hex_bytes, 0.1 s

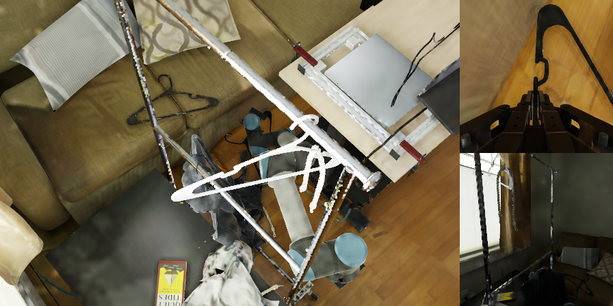R 118 2336 1299, 5 93 38, 86 15 -48, 7. Camera 1963, 0 90 44, 100 0 0

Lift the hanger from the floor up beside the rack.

7A07E47577F380F7C5FFA
